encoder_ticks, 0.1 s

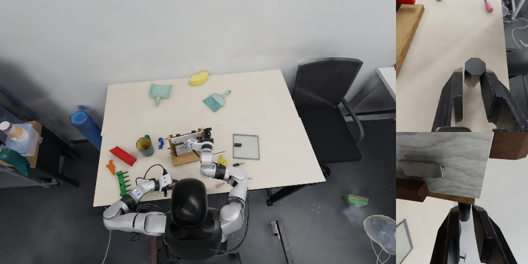R joints -77 -32 65 -10 -62 80 57, 418 -73 203, 96 -8 -26, 27 4 96, 14. L joints -21 79 -41 -19 -45 -4 -36, 207 82 44, 19 -84 -51, -97 -22 0, 18. Camera -85 -32 1110, 48 0 -88, -3 -100 -2
1167,1685,2783,1930,1348,2959,2694,14,1811,2945,1581,1831,1541,2007,1643,18

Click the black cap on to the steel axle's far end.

1167,1685,2783,1930,1348,2959,2694,0,1848,2978,1642,1907,1401,1897,1543,0
